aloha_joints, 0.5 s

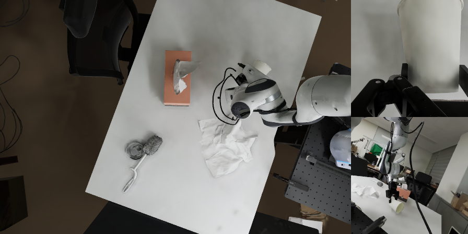R joints -5 35 3 -124 -57 135 -30, 477 -125 62, -14 -59 -80, -98 21 1, 64. Camera 708 237 1269, 2 -5 -100, -91 -41 0
[-0.088, 0.614, 0.052, -2.170, -0.997, 2.362, -0.525, 0.72]

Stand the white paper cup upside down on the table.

[-0.390, 0.493, 0.167, -2.244, -0.673, 2.604, -0.879, 0.71]
